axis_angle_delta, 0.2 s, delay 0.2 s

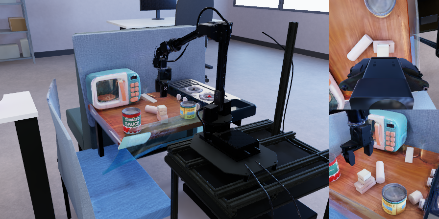R 264 60 122, 0 0 -100, -98 21 0, 49. Camera -681 590 503, 80 -46 -39, -50 -87 0

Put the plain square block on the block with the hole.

position: 0.1 0.0 0.2; rotation: 0.07 -0.99 0.14 1.2; gripper: 5.0
